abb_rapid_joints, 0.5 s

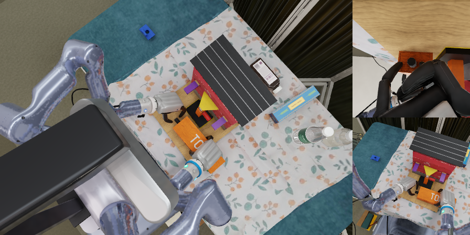R joints 83 -100 -7 -110 5 88 -14, 354 -93 43, -3 60 -80, 100 -1 -4, 76, tips -36 50 130, -36 142 138, -33 84 80, -50 84 71, -68 90 65. L joints -65 -96 2 -105 22 72 22, 347 51 41, -15 -81 -57, 99 -11 -10, 31, tips 47 64 129, 50 118 136, 39 83 80, 54 85 69, 70 91 59. Camera 247 -77 1108, 10 12 -99, 78 -62 0
T_ROB_R: MoveAbsJ [82.7,-100.0,-7.0,-109.7,4.9,88.1,-14.0], vmax, fine, tool0;
T_ROB_R: g_MoveTo 75.6;
T_ROB_R: Set_thumb [-35.8,50.5,130.2];
T_ROB_R: Set_index [-36.3,142.0,138.1];
T_ROB_R: Set_middle [-33.2,84.0,79.6];
T_ROB_R: Set_ring [-49.8,84.2,71.3];
T_ROB_R: Set_little [-67.7,89.8,64.7];
T_ROB_L: MoveAbsJ [-64.8,-95.6,1.7,-105.5,21.8,71.6,22.2], vmax, fine, tool0;
T_ROB_L: g_MoveTo 31.3;
T_ROB_L: Set_thumb [46.9,64.0,129.1];
T_ROB_L: Set_index [50.2,117.7,135.7];
T_ROB_L: Set_middle [39.4,83.3,79.8];
T_ROB_L: Set_ring [54.0,84.8,68.6];
T_ROB_L: Set_little [70.0,91.3,59.0];

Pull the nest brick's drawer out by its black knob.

T_ROB_R: MoveAbsJ [82.8,-99.9,-7.0,-109.7,5.0,87.9,-14.0], vmax, fine, tool0;
T_ROB_R: g_MoveTo 30.0;
T_ROB_R: Set_thumb [-35.8,50.3,130.2];
T_ROB_R: Set_index [-36.3,141.8,138.1];
T_ROB_L: MoveAbsJ [-65.2,-97.4,1.3,-104.0,21.1,71.9,22.5], vmax, fine, tool0;
T_ROB_L: g_MoveTo 0.0;
T_ROB_L: Set_thumb [45.9,71.8,127.3];
T_ROB_L: Set_index [49.5,111.2,133.1];
